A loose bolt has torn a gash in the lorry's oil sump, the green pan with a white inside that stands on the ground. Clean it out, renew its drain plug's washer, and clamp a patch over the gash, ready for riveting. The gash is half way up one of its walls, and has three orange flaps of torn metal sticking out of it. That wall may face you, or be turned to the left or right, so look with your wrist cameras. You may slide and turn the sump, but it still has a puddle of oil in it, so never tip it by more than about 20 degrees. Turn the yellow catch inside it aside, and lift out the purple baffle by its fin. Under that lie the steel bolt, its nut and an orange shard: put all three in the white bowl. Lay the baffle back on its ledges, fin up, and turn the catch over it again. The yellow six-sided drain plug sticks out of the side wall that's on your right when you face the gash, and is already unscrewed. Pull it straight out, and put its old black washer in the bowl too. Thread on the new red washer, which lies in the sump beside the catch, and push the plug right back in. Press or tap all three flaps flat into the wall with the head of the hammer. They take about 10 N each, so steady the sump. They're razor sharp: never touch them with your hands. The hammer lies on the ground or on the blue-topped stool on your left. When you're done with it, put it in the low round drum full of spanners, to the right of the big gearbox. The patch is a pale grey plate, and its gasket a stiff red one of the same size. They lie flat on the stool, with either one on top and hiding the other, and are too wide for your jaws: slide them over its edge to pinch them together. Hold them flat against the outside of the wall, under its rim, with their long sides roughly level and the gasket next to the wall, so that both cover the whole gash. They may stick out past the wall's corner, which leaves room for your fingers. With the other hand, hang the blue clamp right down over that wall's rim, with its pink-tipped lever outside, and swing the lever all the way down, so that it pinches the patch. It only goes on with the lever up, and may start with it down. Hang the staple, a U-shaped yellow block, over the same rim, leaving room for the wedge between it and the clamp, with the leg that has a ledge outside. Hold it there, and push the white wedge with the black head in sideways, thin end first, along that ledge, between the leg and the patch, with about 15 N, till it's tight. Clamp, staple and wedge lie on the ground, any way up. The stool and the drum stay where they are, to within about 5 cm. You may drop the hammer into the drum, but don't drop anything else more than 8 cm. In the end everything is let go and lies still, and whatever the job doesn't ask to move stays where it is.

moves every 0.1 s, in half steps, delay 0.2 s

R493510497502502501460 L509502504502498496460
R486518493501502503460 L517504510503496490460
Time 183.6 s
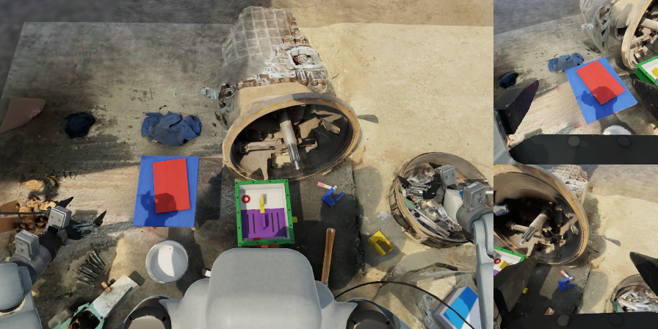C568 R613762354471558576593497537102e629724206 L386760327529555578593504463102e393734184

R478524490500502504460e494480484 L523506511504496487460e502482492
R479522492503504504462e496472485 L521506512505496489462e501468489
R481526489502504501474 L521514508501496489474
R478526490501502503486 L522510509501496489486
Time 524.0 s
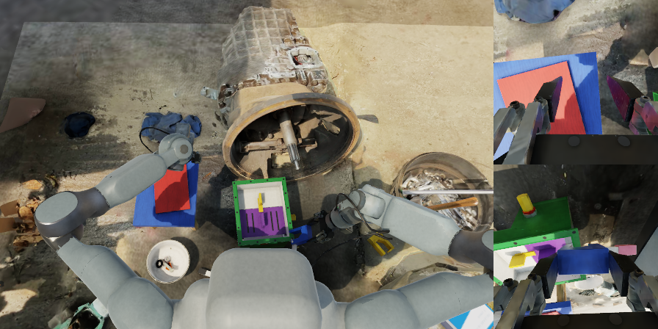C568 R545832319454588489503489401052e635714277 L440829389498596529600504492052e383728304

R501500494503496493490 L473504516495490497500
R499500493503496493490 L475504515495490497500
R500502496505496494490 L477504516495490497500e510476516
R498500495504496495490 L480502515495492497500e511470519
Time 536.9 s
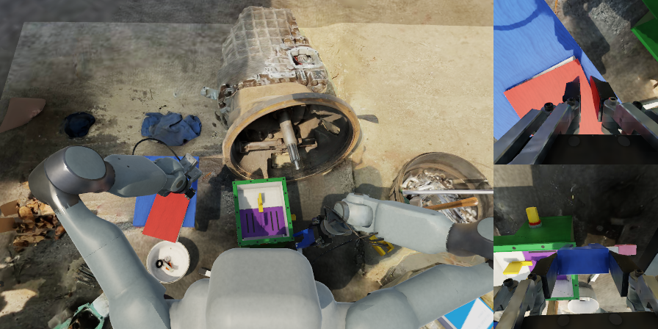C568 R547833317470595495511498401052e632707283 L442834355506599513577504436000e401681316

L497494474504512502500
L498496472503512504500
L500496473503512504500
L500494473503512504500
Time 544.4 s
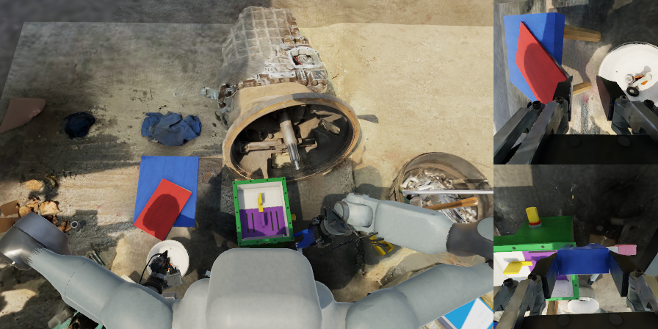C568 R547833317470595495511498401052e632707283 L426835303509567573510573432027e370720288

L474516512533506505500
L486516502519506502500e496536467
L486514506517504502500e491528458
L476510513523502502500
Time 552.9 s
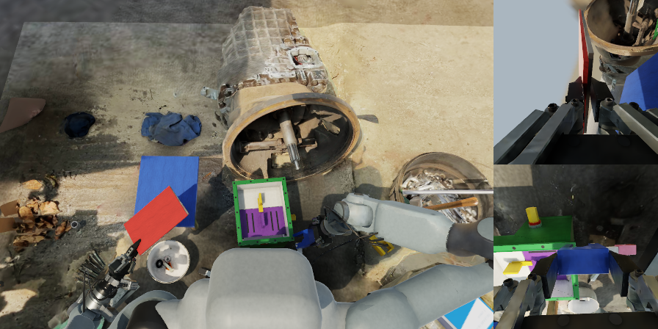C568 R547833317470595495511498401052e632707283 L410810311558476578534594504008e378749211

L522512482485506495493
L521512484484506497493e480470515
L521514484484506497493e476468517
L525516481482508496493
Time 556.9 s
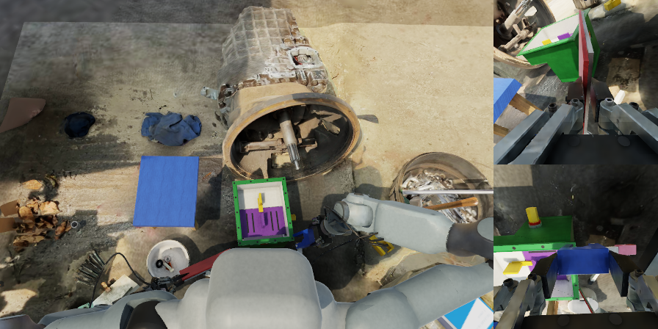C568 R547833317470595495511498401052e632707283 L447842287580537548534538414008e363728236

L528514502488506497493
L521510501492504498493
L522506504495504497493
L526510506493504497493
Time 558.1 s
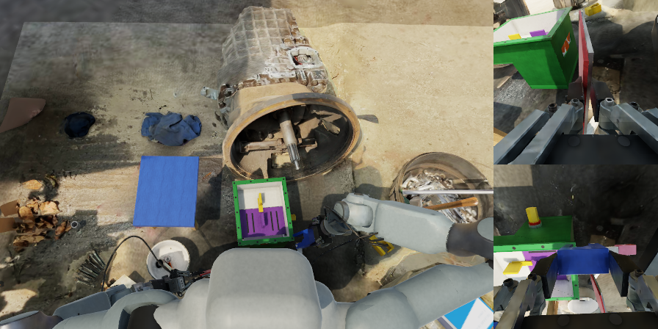C568 R547833317470595495511498401052e632707283 L461850290586539532527518405008e366740237

L524510514495506497493
L526510515495504496493e517536488
L526512515495504496493e519538487
L523510518495502496493
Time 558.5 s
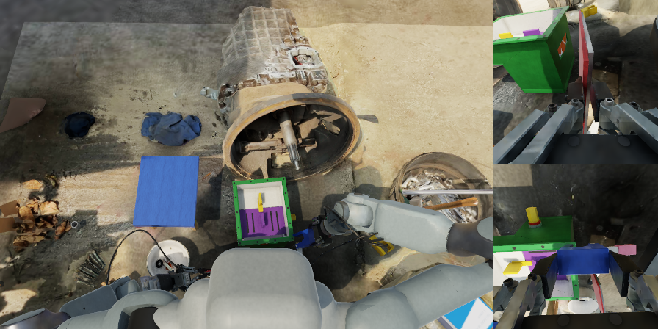C568 R547833317470595495511498401052e632707283 L466853293588539527523514404008e368746237

L517508515497502496493
L519508516497504496493
L524512514495506496493
L524510518
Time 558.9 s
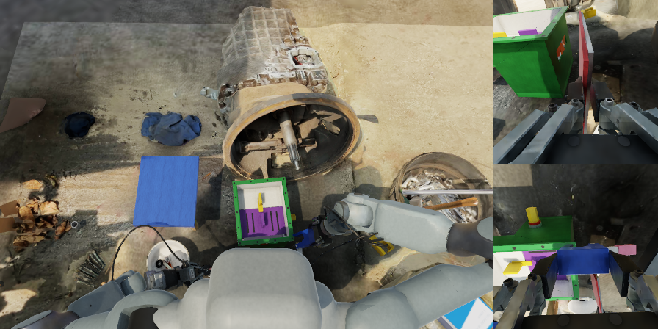C568 R547833317470595495511498401052e632707283 L470855295590537523521510403008e372753237

L524510518497504496493
L524510514495504496493e521534497
L524508520497504496493e524536496
L522508519497504496493
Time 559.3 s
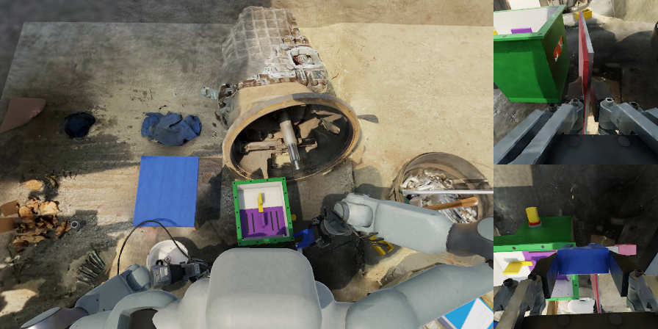C568 R547833317470595495511498401052e632707283 L475857298591536519518507402008e374758238

L518508518
L519506516499502497493
L518508509496504498493
L519506511497504496493
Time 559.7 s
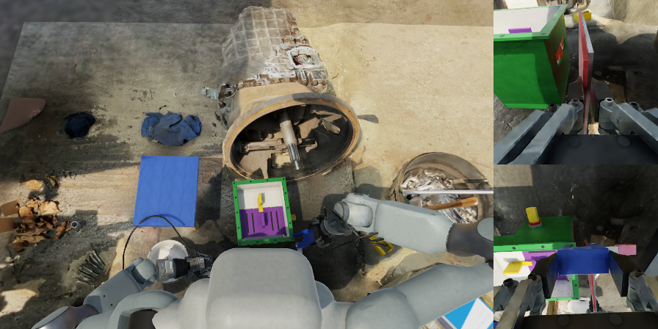C568 R547833317470595495511498401052e632707283 L478859301592535517516505401008e378764238

L516504512e521524497
L515504510497502496493e520524494
L512504508
L509504509
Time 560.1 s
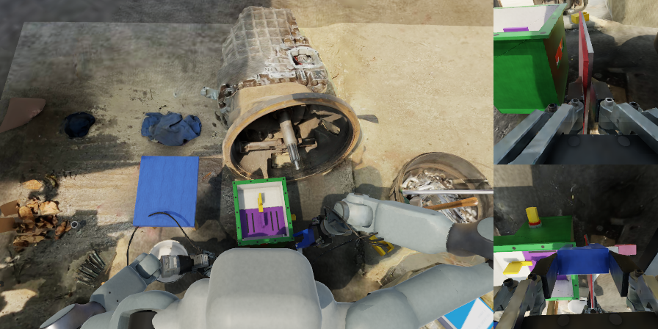C568 R547833317470595495511498401052e632707283 L481861303593534514514502401008e381767239

L511502510499502497493
L512502508
L512502508
L511500505498502499493e516516494
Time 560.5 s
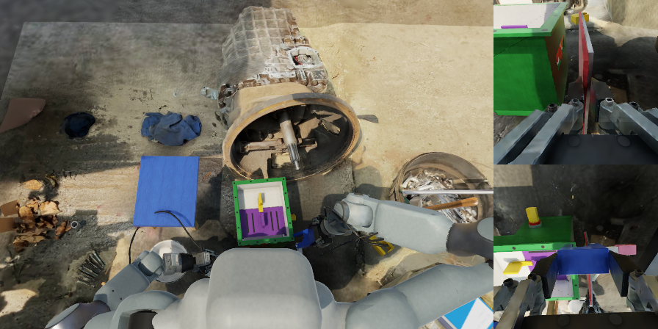C568 R547833317470595495511498401052e632707283 L483862305593533513514501401008e383770240

L512502503e516516494
L510500507
L508504502499502497493
L511502505
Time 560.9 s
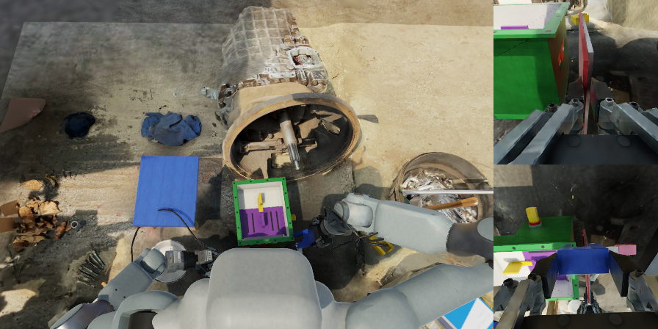C568 R547833317470595495511498401052e632707283 L484862305593533512513500401008e386772240

L510502507499502497493
L511500505
L511500505e517516497
L510500503e516514494
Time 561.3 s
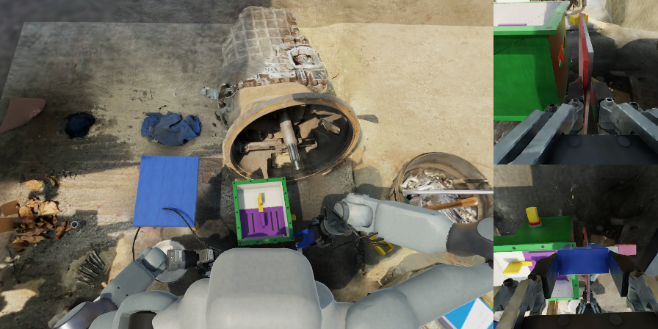C568 R547833317470595495511498401052e632707283 L485863306594532511512500401008e387774241

L505500503
hold
hold
L504498497
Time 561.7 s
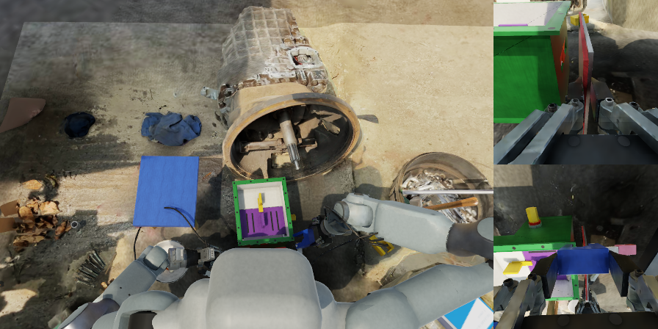C568 R547833317470595495511498401052e632707283 L486863307594532511512499401008e389776241

L504498497
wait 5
L498500508499502497493
L498500514
L494502522
L496502518501500498493
L497502516
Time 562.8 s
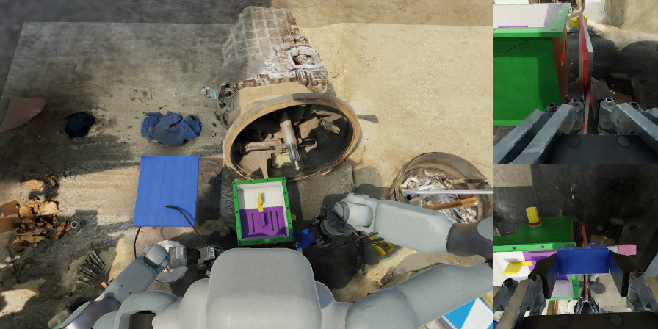C568 R547833317470595495511498401052e632707283 L486863308595531510510499401008e390777242

L497502516e515514501
L497502512501500498493e517514497
L497502512
L493504510
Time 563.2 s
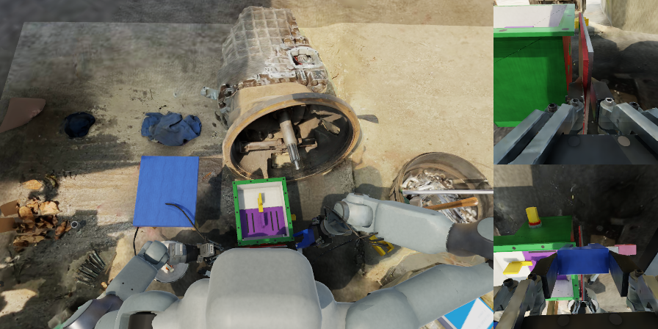C568 R547833317470595495511498401052e632707283 L487863311595529509510500400008e392778243

L494500517
L497498516501500498493
L498500514e514512502
L498502514e516512499
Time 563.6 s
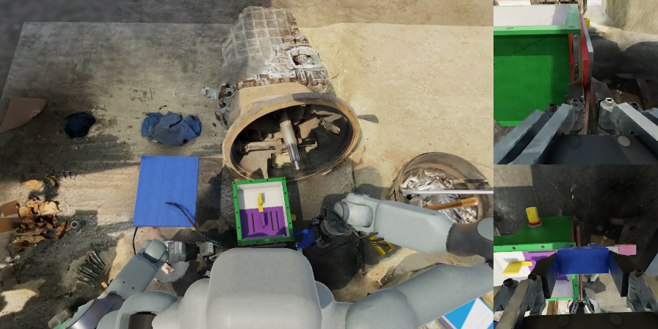C568 R547833317470595495511498401052e632707283 L486863312595528509509500400008e393780243

L496502513
L495504511
L497502512
L498500514
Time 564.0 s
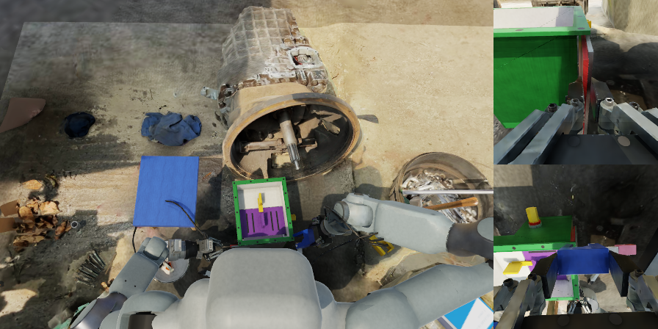C568 R547833317470595495511498401052e632707283 L486864314596528509509500400008e395781244

L497500510
L498500508e508506497
L498500508e508506497
L497498507
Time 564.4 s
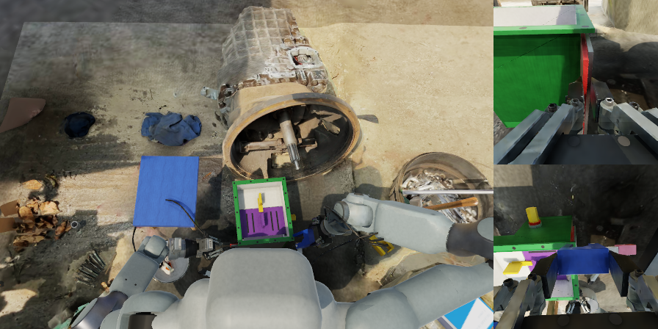C568 R547833317470595495511498401052e632707283 L486864315596528508508500400008e396782244

L497500507
L497500507
L497500507
L497498505
L497498505
L497498505
L498498504
L498498504
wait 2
R470500499
R439500497
R436498494
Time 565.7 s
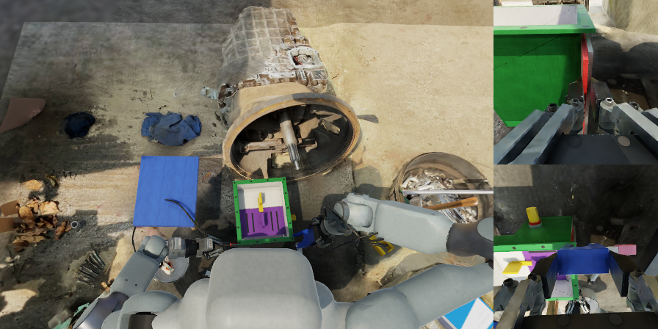C568 R543833317470595495510498401052e630708287 L485864315596528509509499400008e396782244

R438500495
R433500497501500498490
R437498497
R438498495
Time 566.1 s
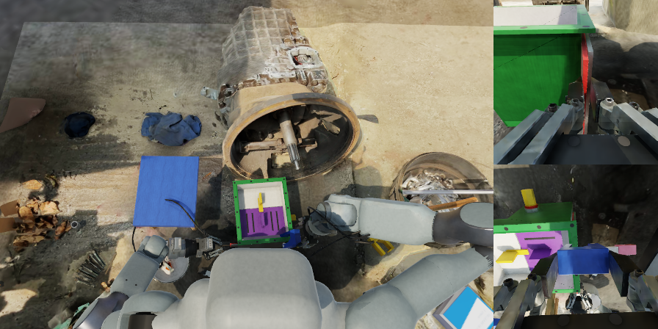C568 R532833317471596496510498401052e625710296 L485864315595528509509499400008e396782244

R433500497e452504559
R437498497e450494558
R445500500
R445502503
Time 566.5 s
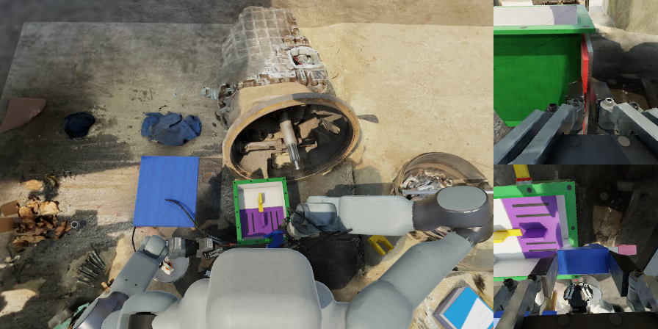C568 R518833315470595495511498401052e616713306 L485864315595528509509499400008e396782244

R442500501
R468500502e459480536
R475500501e456466536
R479502507
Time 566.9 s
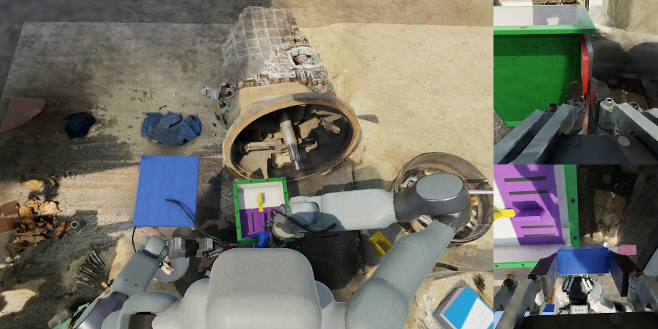C568 R508833314470595495511498401052e608714314 L485864315595528509509499400008e396782244

R474502503
R479500503e464480525
R481500502e459468525
R488500507
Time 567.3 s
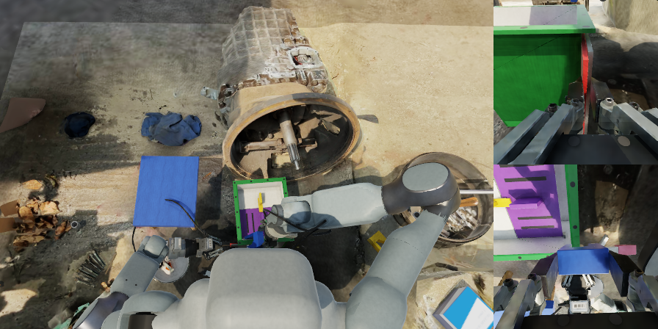C568 R502833314470595495511498401052e600710320 L485864315595528509509499400008e396782244

R490502506
R488500503e465474518
R486500502e457464521
R493500505
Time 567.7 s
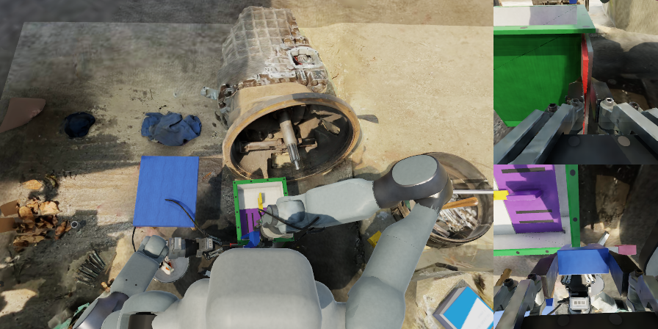C568 R499833314470595495511498401052e594706323 L485864315595528509509499400008e396782244

R501502507
R500502504e489490504
Re489490504
R500500504
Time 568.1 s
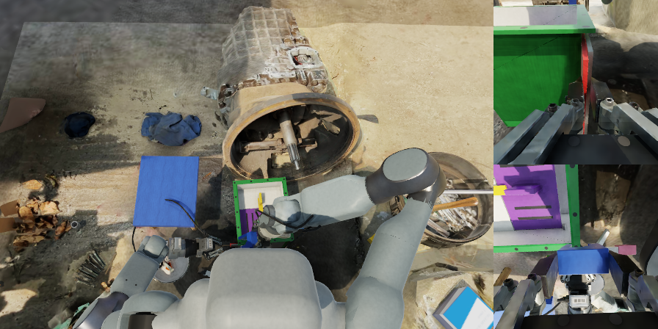C568 R499833315471595495511498401052e591703325 L485864315595528509509499400008e396782244

R503500504
hold
hold
hold
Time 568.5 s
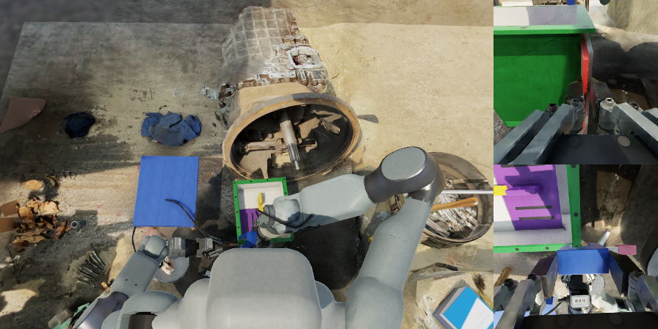C568 R499833315471595495511499401052e589702326 L485864315595528509509499400008e396782244

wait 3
R503496530501500489490
R509492560503500479490
R502490574506500483490e429444519
R503496572503500479490e411444519
R507500577504500473490
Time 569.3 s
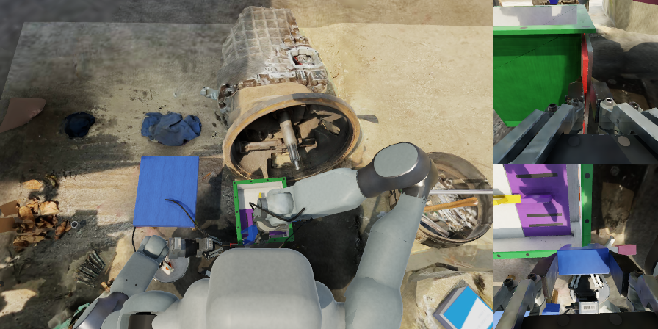C568 R500832323480598496511498401052e581698328 L485864315595528509509499400008e396782244

R504500571506500478490
R500512542503500488490e446486507
R500524518501502494490e457498506
R505532509
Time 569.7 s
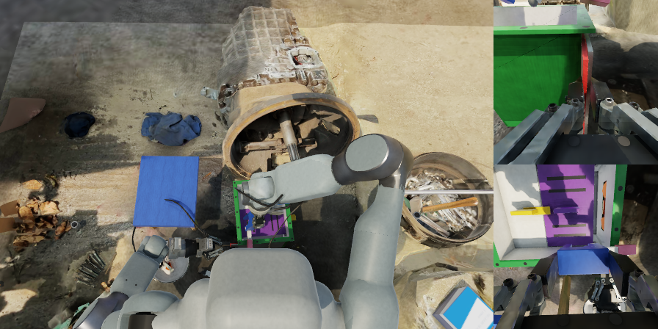C568 R500833334494600497511498401052e567692331 L485864315596528509509499400008e396782244

R502536505
R502534501
R503530499
R502518501
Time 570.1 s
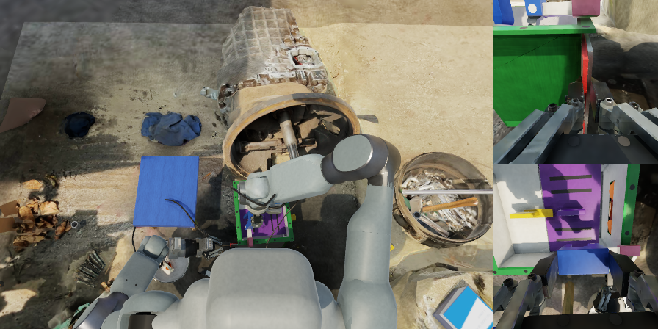C568 R500839335496600498510498401052e562694332 L485864315596528509509499400008e396782244

R502506501
R502472501501500498490
R502442501502500496490
R500438491502498496490
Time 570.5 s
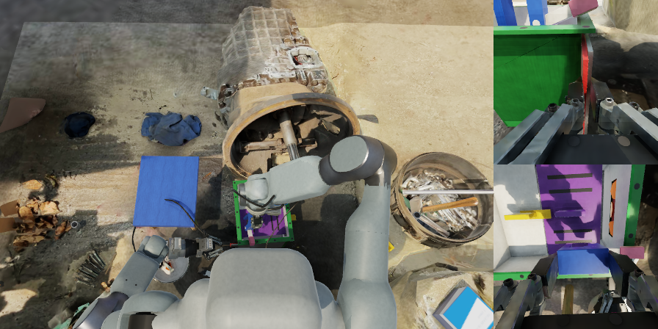C568 R501840335496600498510498401052e561694332 L485864315596528509509499400008e396782244

R500450478500498496490e486448489
R505474453e479464492
R505490449502498496490
R510500443
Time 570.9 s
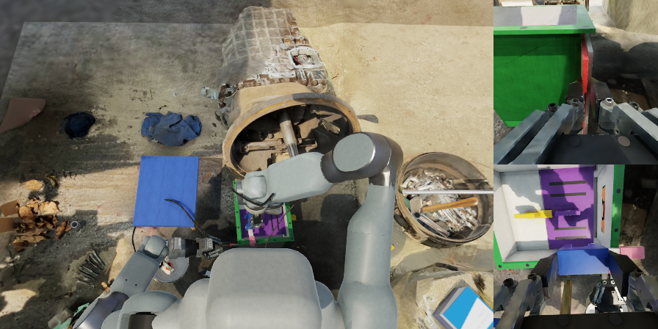C568 R500829332498600499510499401052e561687331 L485864315596528509509499400008e396782244

R502500463499498497490
R501504470e480494499
R501504474e480492499
R504504473
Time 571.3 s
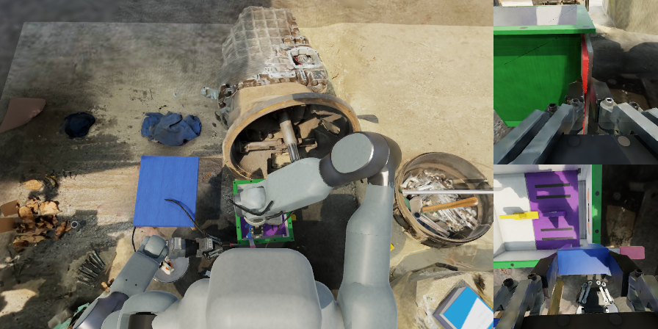C568 R501830324500600499510499401052e559685330 L485864315596528509509499400008e396782244

R504504478
R503504479
R501504480
R501504480
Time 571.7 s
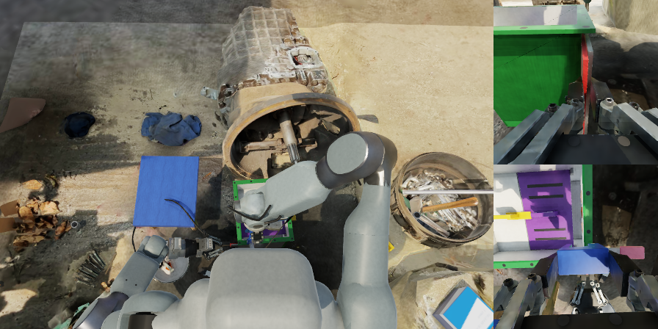C568 R501830319501600499510499401052e557685330 L485864315596528509509499400008e396782244

R501504480
R502502483e489498499
R498500490e489496499
R502500496
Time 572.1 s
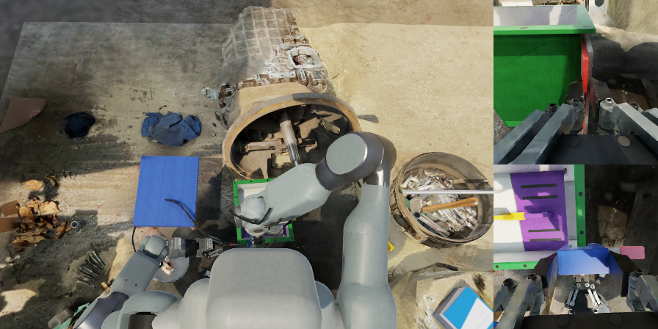C568 R501831316500600499511499401052e557685330 L485864315596528509509499400008e396782244

hold
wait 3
R503506499
R501512498
R500516500
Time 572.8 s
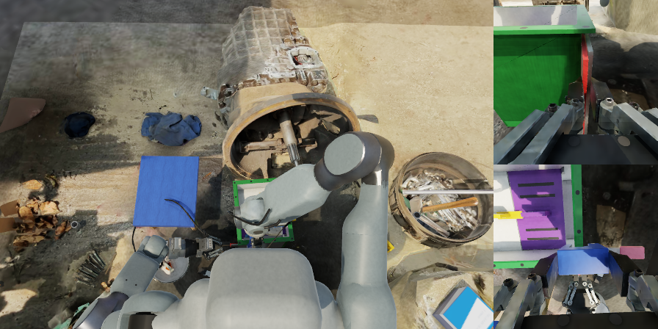C568 R502831316501600499511499401052e556685330 L485864315596528509509499400008e396782244

R496516503501502503490
R498516504
R499514502
R498514504
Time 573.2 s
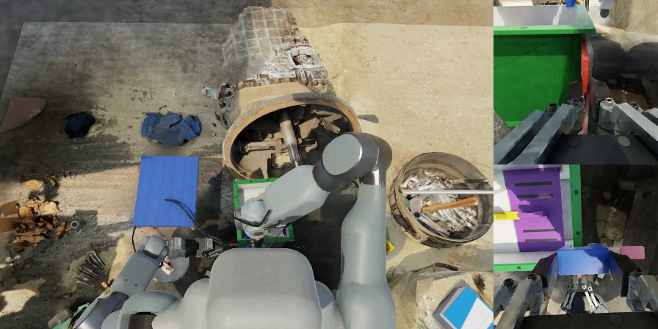C568 R502835315500600499510499401052e555688331 L485864315596528509509499400008e396782244

R498510504
R499510502
R498514504
R496516503e506524505
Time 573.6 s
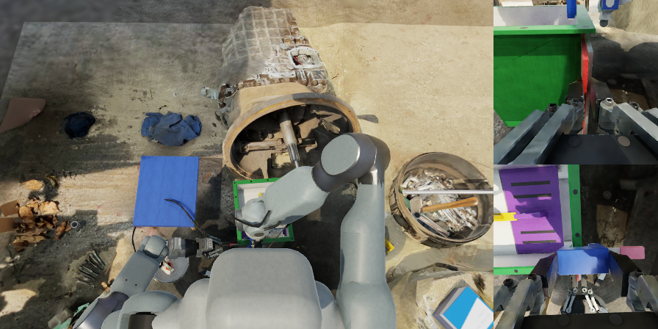C568 R502836316500600499510499401052e555690332 L485864315596528509509499400008e396782244

R498510504e509520504
R497510501
R496512503
R496514503
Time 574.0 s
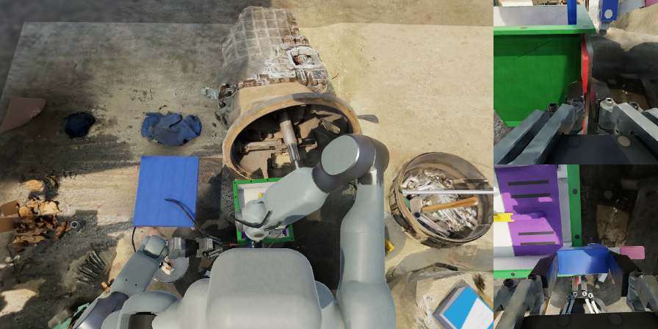C568 R501839315500600499510499401052e556693333 L485864315596528509509499400008e396782244

R498516504
R498510504
R499510502
R497512501
